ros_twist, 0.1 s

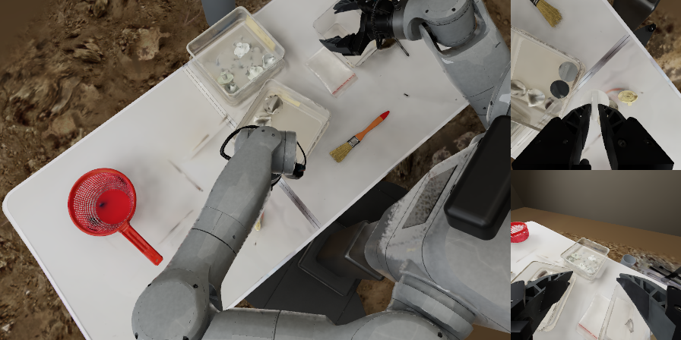R 359 -323 240, 79 16 -59, 24 -97 5, 79. L 302 28 112, 0 -1 -100, -49 87 -1, 10. Camera 204 206 1060, 13 -19 -97, -82 -57 0

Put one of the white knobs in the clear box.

right_twist: {linear: {x: 0.000, y: 0.000, z: 0.000}, angular: {x: 0.00, y: 0.00, z: 0.00}}
right_gripper: {position: 0.079}
left_twist: {linear: {x: -0.001, y: -0.092, z: -0.006}, angular: {x: 0.07, y: -0.02, z: 0.08}}
left_gripper: {position: 0.000}
